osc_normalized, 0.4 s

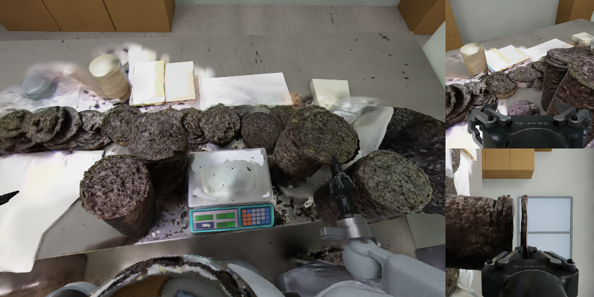R 413 -374 397, 100 7 1, -1 0 100, 9. L 303 587 446, 71 -39 -58, -48 -87 0, 102. Camera 69 -27 1097, 47 1 -88, 1 -100 0

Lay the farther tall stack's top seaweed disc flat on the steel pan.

[0.002, -0.003, -0.001, 0.000, 0.000, 0.000, 0.85, 0.000, 0.000, 0.000, 0.000, 0.000, 0.000, -1.00]
